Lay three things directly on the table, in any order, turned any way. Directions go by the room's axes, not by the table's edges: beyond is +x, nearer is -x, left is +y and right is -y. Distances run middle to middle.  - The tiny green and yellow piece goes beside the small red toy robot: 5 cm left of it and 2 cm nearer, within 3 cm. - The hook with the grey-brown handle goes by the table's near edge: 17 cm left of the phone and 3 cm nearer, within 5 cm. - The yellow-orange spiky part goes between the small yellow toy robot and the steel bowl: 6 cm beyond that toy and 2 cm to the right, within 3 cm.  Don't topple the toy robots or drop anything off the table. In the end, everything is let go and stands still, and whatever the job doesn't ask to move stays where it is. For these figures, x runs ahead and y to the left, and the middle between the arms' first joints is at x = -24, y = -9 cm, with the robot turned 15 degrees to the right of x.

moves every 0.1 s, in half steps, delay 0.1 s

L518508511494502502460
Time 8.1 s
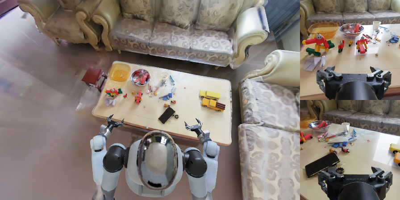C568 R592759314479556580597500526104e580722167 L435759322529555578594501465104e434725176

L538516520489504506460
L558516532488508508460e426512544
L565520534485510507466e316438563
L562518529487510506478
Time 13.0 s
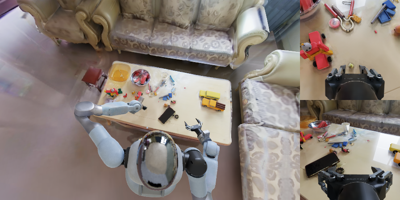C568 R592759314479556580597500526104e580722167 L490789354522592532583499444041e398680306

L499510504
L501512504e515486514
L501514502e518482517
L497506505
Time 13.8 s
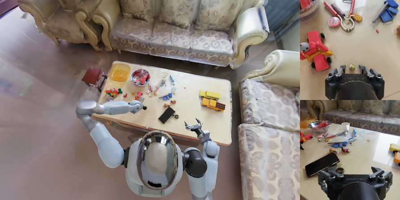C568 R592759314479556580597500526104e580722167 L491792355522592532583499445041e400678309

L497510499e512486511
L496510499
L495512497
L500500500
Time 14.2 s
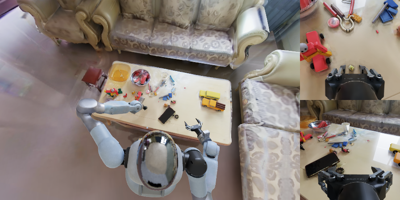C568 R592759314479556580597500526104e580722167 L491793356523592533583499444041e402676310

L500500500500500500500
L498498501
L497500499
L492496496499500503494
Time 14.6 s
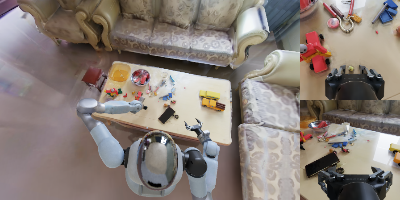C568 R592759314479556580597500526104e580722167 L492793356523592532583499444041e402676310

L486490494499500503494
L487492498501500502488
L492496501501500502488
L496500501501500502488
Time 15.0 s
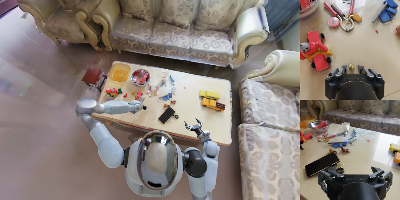C568 R592759314479556580597500526104e580722167 L491792355522592532583499444033e401675310

L496498501500500500488
L498500501500500500488
L496500501500500500489
L496500501500500500491
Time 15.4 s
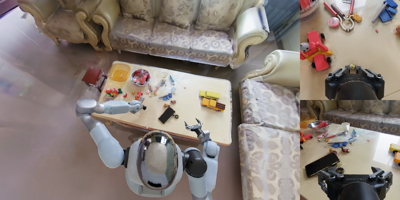C568 R592759314479556580597500526104e580722167 L491792355522592532583500444017e401675310

L498500501500500500494
L498500501500500500494
L498500501500500500504
L496480495
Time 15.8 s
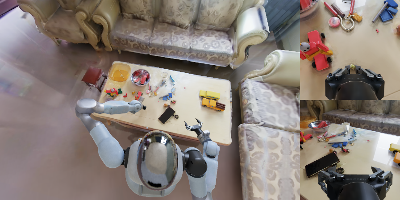C568 R592759314479556580597500526104e580722167 L490792355522592532583500444016e400675309

L492462488
L471444488
L451434492
L439452505
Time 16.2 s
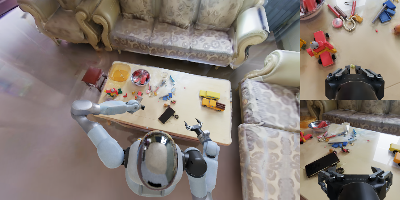C568 R592759314479556580597500526104e580722167 L485784353521593531583500444016e396671304

L437474512
L431486514e467472456
L453490511e484470476
L450494516
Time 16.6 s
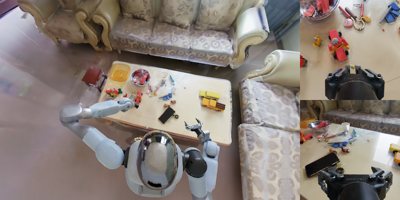C568 R592759314479556580597500526104e580722167 L473779355522592531583499444016e387666294

L439496519
L424498524
L450498516e490480480
L451500518e495478485
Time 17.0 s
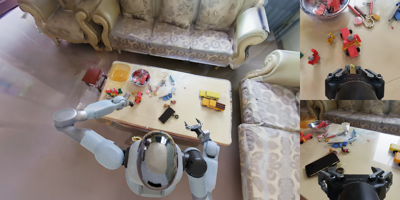C568 R592759314479556580597500526104e580722167 L461778358522592532583499444016e383664287

L442498521
L424500526
L449500516
L449502518e499482490
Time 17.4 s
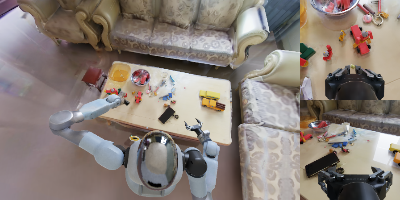C568 R592759314479556580597500526104e580722167 L450778362522592532583499444016e381661283

L442504521e499478492
L425504528
L450502520
L452512521
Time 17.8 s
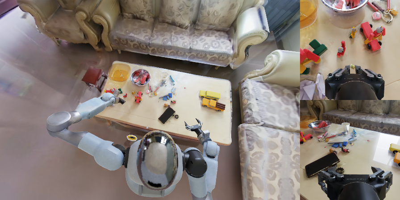C568 R592759314479556580597500526104e580722167 L439779365522592531583499444016e380659281

L450518526e509486516
L441524527e512484519
L458514520
L478520517
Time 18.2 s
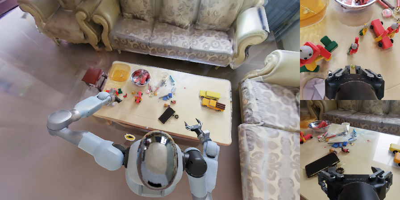C568 R592759314479556580597500526104e580722167 L430782369522592532583499444016e381658283

L494528514
L497530509e519496534
L499522509e520492529
L495516506
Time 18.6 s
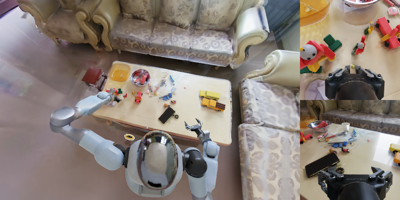C568 R592759314479556580597500526104e580722167 L428786372522592532583500444016e383658287

L499514504
L505514503
L505514503
L506512506
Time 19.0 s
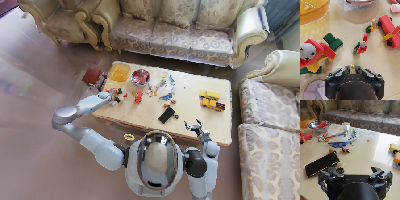C568 R592759314479556580597500526104e580722167 L427789373522592532583500444016e385657290

L506512505e514496519
L506510505e514494519
L501506502
hold
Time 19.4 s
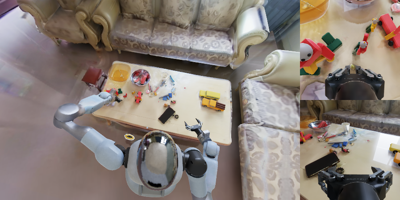C568 R592759314479556580597500526104e580722167 L428791374522592532583500444016e387657292

hold
hold
hold
hold
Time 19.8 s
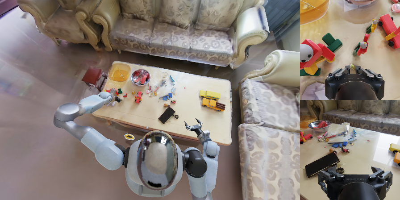C568 R592759314479556580597500526104e580722167 L428791374522592532583500444016e387657292

hold
L500502500500500500514
L500502500500500500510
L500500500500500500507
hold
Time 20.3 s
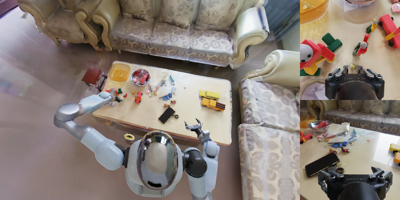C568 R592759314479556580597500526104e580722167 L428791374522592532583500444026e387657292

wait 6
L495478491
L491454484
L489422478
L492404473
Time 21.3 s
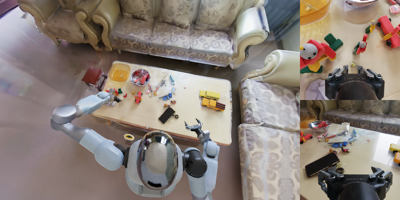C568 R592759314479556580597500526104e580722167 L426785372521593531583500444026e385655287

L512392484
L529388491
L551410507500490500500
L563436520500478500500e530450528
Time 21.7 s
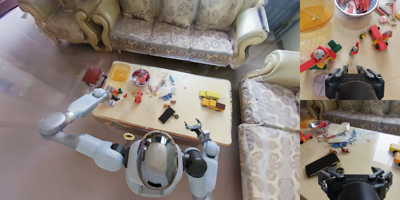C568 R592759314479556580597500526104e580722167 L429765368521593531584499446026e381649277

L573464525498480501500e550442558
L565480528497480503500
L560492525497480503500
L563496528498484501500
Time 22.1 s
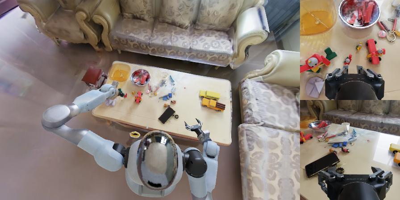C568 R592759314479556580597500526104e580722167 L441758373516593532592498460026e388641284

L567500531498486501500e574462567
L565502534496486501500e583462568
L536502522499492503500
L536502522499490503500
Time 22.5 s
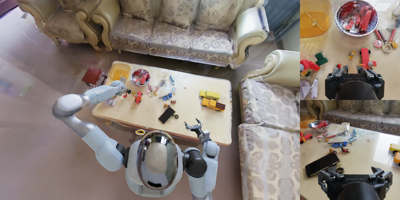C568 R592759314479556580597500526104e580722167 L455757379512594532596498472026e403634298

L552502525498484501500
L570498536498486501500
L543502522498492501500
L544500526501492502500
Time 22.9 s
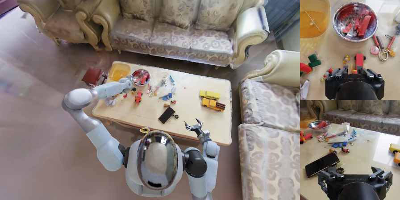C568 R592759314479556580597500526104e580722167 L466757384508595531598498481026e413633306

L553502527498486501500
L572500534498486501500e539536542
L542500527500490500500e508542527
L549502522499490498500
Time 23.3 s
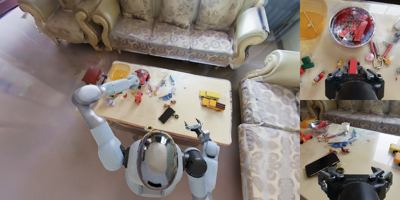C568 R592759314479556580597500526104e580722167 L475757389504595531600499490026e421637313

L557502526498484501500
L572500534498484501500e503610543
L553504521496490495500
L551510522496484495500
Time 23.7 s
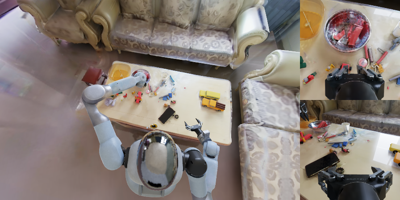C568 R592759314479556580597500526104e580722167 L485757394499595530600501499026e423649319

L555510529497476499500e538598534
L568516522495478497500
L560526523497484497500
L555532529499486498500e559568521
